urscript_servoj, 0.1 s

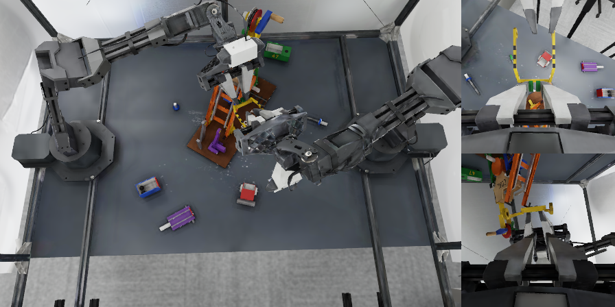R joints 29 2 -2 -58 89 -78, -33 -58 354, 72 43 -54, -41 90 17, 15. L joints 20 22 -29 -41 93 78, 33 -33 294, -64 -27 -72, -45 89 6, 18. Camera -319 -13 968, 30 1 -95, -2 -100 -1
servoj([0.4982, 0.0408, -0.0436, -1.0132, 1.5545, -1.3625]) # right
rq_move(195) # right
servoj([0.3463, 0.3860, -0.5068, -0.7201, 1.6240, 1.3546]) # left
rq_move(182) # left

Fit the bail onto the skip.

servoj([0.5127, -0.0586, -0.0063, -0.9380, 1.5444, -1.2259]) # right
rq_move(197) # right
servoj([0.3464, 0.3576, -0.4839, -0.7048, 1.6198, 1.3276]) # left
rq_move(255) # left
